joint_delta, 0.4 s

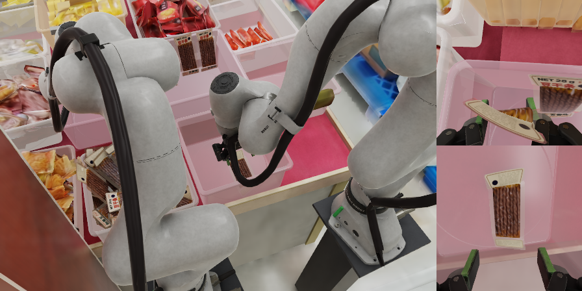R joints 7 1 35 -155 -12 148 61, 283 -27 131, -2 -16 -99, -9 -98 16, 74. L joints -7 35 13 -107 -9 174 12, 767 352 203, 54 12 -83, 4 -99 -12, 51. Camera -283 304 1113, 53 -24 -82, -41 -91 0

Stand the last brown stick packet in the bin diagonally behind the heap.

R516613454517295543668494 L507516496522499494503462
